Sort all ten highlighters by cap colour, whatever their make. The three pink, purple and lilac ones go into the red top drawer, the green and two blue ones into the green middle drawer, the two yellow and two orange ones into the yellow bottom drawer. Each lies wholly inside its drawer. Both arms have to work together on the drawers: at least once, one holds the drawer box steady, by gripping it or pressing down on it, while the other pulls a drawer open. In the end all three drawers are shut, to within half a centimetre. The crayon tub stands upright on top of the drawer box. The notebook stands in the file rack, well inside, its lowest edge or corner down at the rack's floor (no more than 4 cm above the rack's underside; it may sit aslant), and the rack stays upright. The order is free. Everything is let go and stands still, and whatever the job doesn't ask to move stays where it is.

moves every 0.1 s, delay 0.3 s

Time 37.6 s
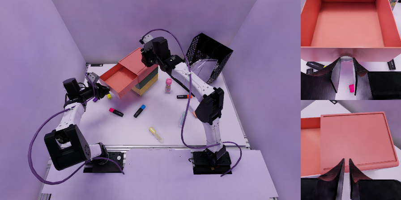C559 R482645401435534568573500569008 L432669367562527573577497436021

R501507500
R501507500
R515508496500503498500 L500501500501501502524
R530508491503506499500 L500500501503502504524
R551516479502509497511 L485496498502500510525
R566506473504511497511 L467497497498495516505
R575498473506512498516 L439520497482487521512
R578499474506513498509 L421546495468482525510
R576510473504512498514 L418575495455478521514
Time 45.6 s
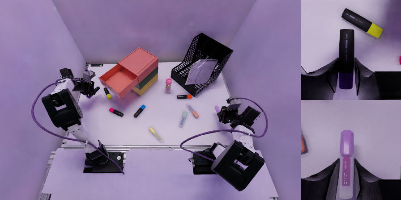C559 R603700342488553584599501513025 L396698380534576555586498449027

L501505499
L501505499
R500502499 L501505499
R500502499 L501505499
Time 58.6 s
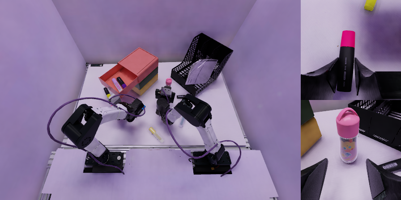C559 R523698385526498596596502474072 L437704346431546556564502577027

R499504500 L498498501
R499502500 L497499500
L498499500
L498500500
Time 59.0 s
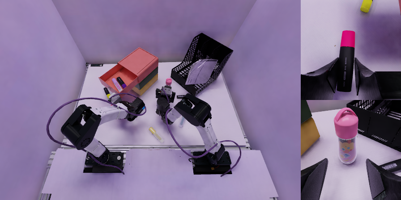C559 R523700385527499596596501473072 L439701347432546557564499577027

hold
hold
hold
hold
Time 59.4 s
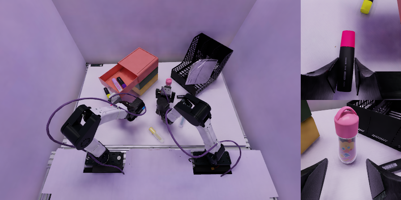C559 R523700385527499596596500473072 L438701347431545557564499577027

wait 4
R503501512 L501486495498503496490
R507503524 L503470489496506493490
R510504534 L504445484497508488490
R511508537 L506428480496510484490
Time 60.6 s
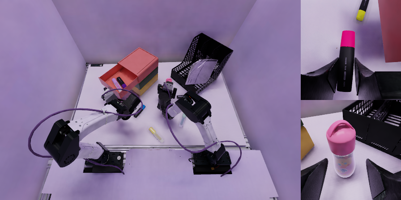C559 R528700396530498595595502470072 L440679344442550565567484572027

R496507503499496499460 L515433508494516487490
R496507501499497499460 L522438537500514486490
R497505501499497500460 L525466566502510490490
R498504500499498500460 L530489585502508492490
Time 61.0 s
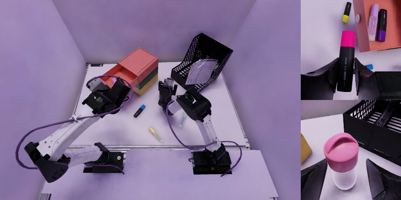C559 R528701400529499596596501471052 L442648342460557572571469564027

R498486500499498500460 L533510593501507495490
R499467500499499500460 L532513594502506495490
R498449500 L531506592507506493490
R498432499 L529499592511505491490
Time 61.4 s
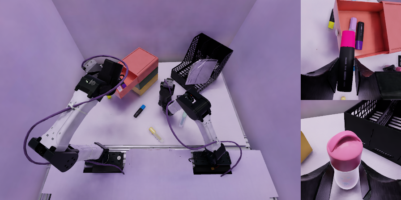C559 R528701400528499596596501472043 L446647361461560570570470564027

R499436500504499503490 L520511573511504492490
R498450501505500504490 L513525554510504493490
R498470501505500504490 L507534531507504494490
R499483500503500503490 L503537520505504495490
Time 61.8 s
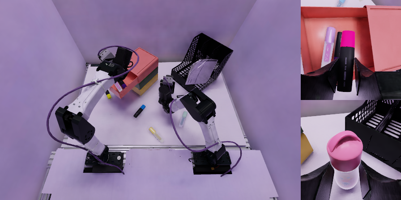C559 R528691400527502596596496473043 L452654386463560571570468564027

R499482500503500503490 L503533515503504496490
R499481500504500503490 L502528513502504496490
R499481500504500504490 L503516511502504497516
R499480501505500504490 L504509509501504497516
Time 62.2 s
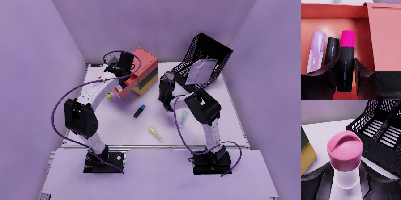C559 R527688400527502596596496473043 L450669389462560570569468565027

R499482501504500504490 L503500505499504498515
R499487501503500503490 L503495500497504498500
R499494501 L502496500497504499500
L502496500497504498500
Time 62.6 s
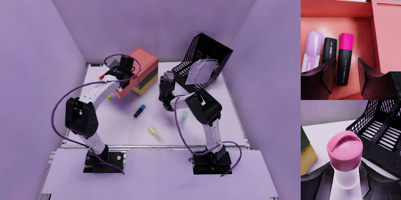C559 R527685400527501596596498473043 L451671391463558572569465563042

L503496502498504498500
L504496503499504498500
L504496503499504498500
L504496504499504498500
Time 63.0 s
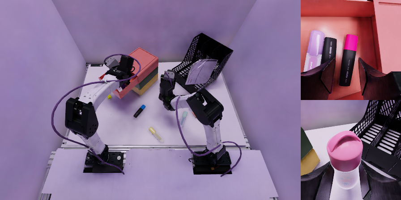C559 R527683400527500596596499473043 L450671390463559571569467564042

L504496504499503497500
L503496505500502498500
L502498504
R500502500 L502502503
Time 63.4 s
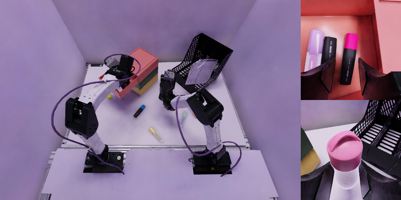C559 R527683400527500596596500473043 L451670390465561571570467563042

R500502500 L501503502
R500503500 L501502502
R500503500 L500500501
R500503500 L500498501
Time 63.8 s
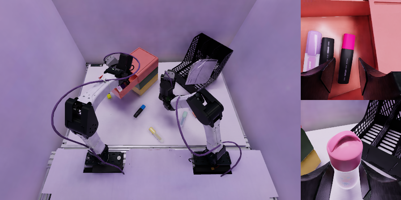C559 R527683401527500596596500473043 L451670390466562571571467562042

R500503500 L500497501
R500503500 L500498501
R500503500 L500498501
R500503500 L500498501
R500503500 L500498501
R500503500 L500498501
R500503500 L500498500
R500503500
R500502500
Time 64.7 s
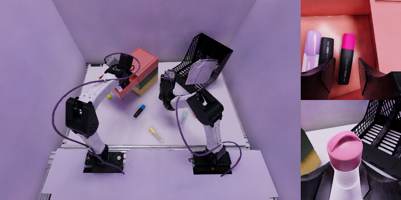C559 R527683401527500596596501473043 L452670391466562571571467562042

hold
hold
hold
hold
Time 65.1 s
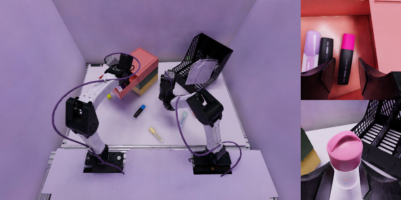C559 R527683401527500596596500473043 L451670391466561571571467562042

R486484503500492499490 L502482496500501500500
R472466505501484499490 L504465493499503501500
R461444507501478499490 L509446485500513502500
R455425505501475500490 L512438476499522503500
R454409503502475500490 L506453454501538506505
R455405501502475500490 L501464440505550507505
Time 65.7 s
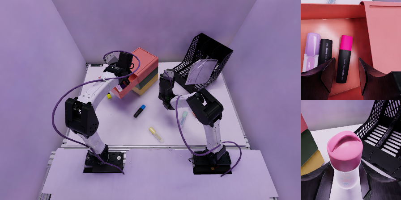C559 R522681403518500598598500482043 L452662392467559573571465561042

R455413499501474498490 L490485423505555508507
R454425497498473496490 L482496421505555509500
R449436500497471495490 L485498429508555510505
R445441503497470494490 L491501434510556510500
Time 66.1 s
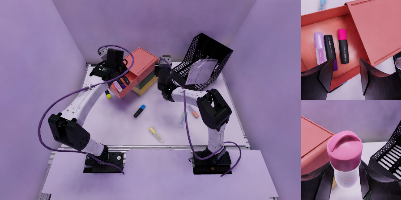C559 R510652407497494600600505503043 L449649375491556582588467533047

R443469516498472495490 L494502447515556511505
R439506529497474494490 L497504456520557511500
R448550537493481491490 L498515482526554514500
R460573540490487489490 L499524504531552516500
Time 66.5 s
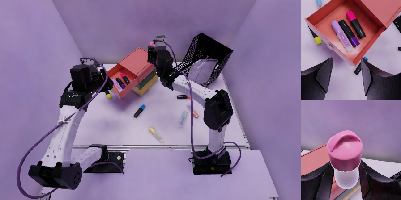C559 R495625409472488595596506528043 L437645354518547587596474494052

R480563527491494491490 L500542529530543513500
R494534515495498495490 L497552546528533510500
R502508505 L503548551520521506500
R503512503498500497490 L507536550515512503500
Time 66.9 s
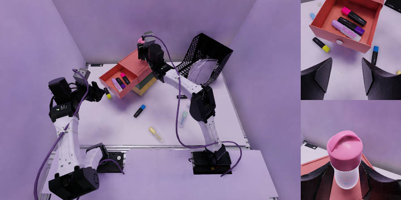C559 R479644421457498590590502543043 L429653352544534583589492456054

R503512503498501497490 L520512546511506501500
R503512503497500497490 L532500544507503499500
R503512503497500497529 L539499543502501497500
R503512503498500497529 L541497546500500496500
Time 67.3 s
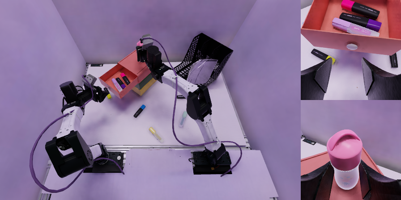C559 R479644421457497590590502543043 L428671368554529579583500444054

R503513503497500497528 L542493549500501497500
R503513503497500497500 L542492550500501497500
R503513503497500497500 L542492547501502497500
R502511502498500498500 L542491545501503497500
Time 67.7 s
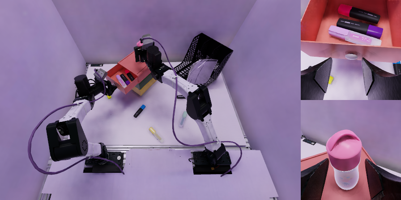C559 R479644421457497590590502543071 L441673381555529578582499442054

R501507500 L535492534502504498500
R500504499 L530492524502505498500
R500503499 L519493512502505497500
R500503499 L513493506502504497500
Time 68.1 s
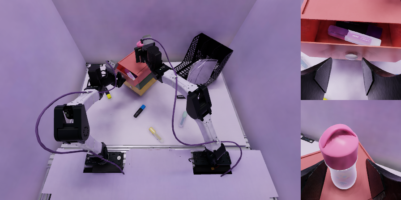C559 R480646423457499590590501543071 L453673396557530577581499441054

R500503499 L511494502501504497500
R500503499 L510494501501504497500
R500502499 L510494501502504497500
L510494501502504497500
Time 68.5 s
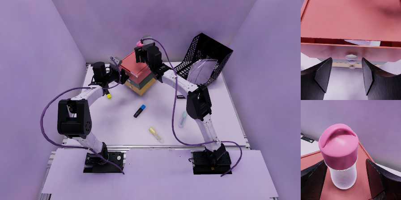C559 R480646422457499590590501543071 L454672397557530576580499441054

R500498499 L510495501502504498500
R500497499 L508495500501504498500
R500496499 L507496499501503499500
R500495499 L504498498
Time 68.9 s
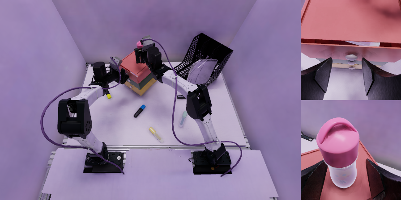C559 R480648422457501590590501543071 L455672398558529577580498440054

R500494499 L502500499
R500494499
R500494499 L499502499
R500494499 L499502499
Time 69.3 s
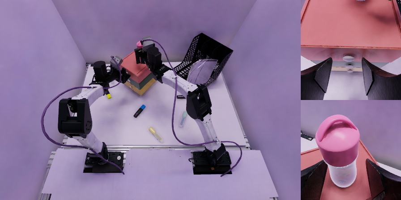C559 R480648422457501590590501543071 L457670398560527575578498438054

R500494499 L499502499
R500495499 L499502499
R500495499 L498502499
R500495499 L499502499
R500496499 L499502499
R500497499 L499502499
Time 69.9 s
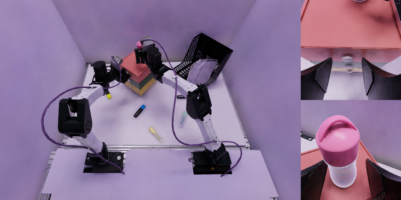C559 R480648422457501590590501543071 L457670398560527575578498438054

R500497499 L499502499
R500497499 L499502499
R500497499 L499502499
R500497499 L499502499
R500497499 L499502499
R500497499 L499502499
R500497499 L499502499
R500497500 L499502499
R500497500 L499502499
R507489488501501501500 L492496489503502500500
R514480476502502502500 L485490479507504500500
R525478464501506503500 L481508479509503500500
R532471460502509505500 L479521487512503501500
R539491452498515506500 L488538501508501501500
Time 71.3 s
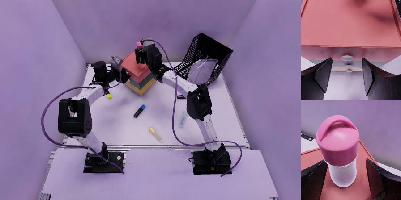C559 R482649420457503590590500543071 L457672395561528574578497437054

R544517447492520506500 L497551509501501500500
R548543443487523505500 L507540517498500500500
R549554443485524505500 L513525520498500500500
R549555443485525505500 L516505520501501500500
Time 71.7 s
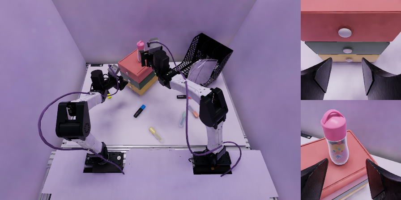C559 R495644402468504595595503531071 L452685392561528574578498437054

R550552443486525506500 L517491522505502499500
R549550442487525507500 L509488519505501499500
R550554441486525507500 L502492513504500499500
R549558440485525506500 L500495509
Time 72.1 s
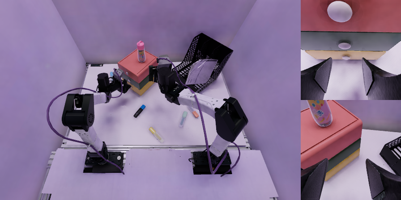C559 R508657385485514598599509514071 L457691395562530572577496436054

R549562440484525505500 L499495508
R550565438482524503495 L499495508
R552567437482523500495 L499495508
R554570434480522498495 L499495507
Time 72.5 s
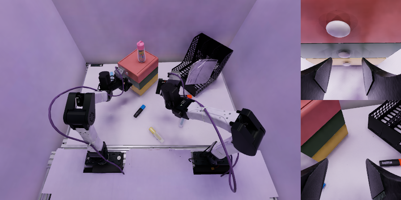C559 R521670364502526596598520492070 L458690397562530572576497435054

R557571431479522497500 L499495505
R559570435479520491500 L499496503
R562567440480517485500 L499498502
R554557462485512481500
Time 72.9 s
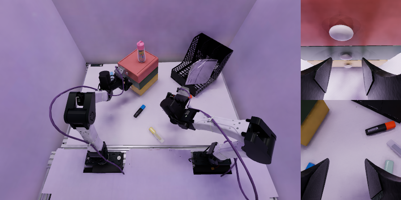C559 R530683347512541590594523477066 L458690398562528573576498435054

R545548481490507480500
R531532493494504484500
R521521497496502487500
R514511499497502490500
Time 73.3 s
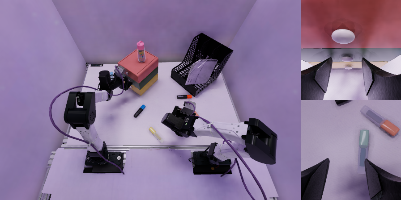C559 R542699334524553581593512465066 L458689398562528573576498436054

R513509499498502491500
R514510499497502490500
R514509499497502490500
R513508499498502491500
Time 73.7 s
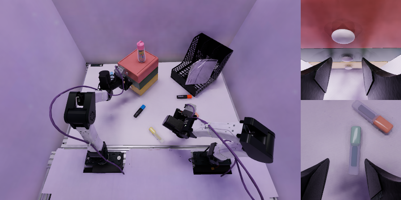C559 R544702334526553581593509464066 L458689398562527573576498436054

R510505498499501493500
R507501499500500495500
R506499499500500496500
R505499500500500497500
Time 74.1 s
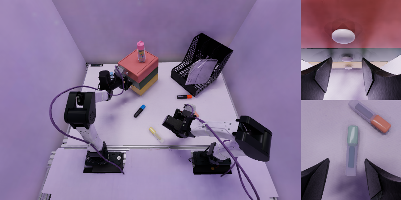C559 R545704334529554579593504463066 L458689399562528573576498436054

R503499500
hold
hold
hold
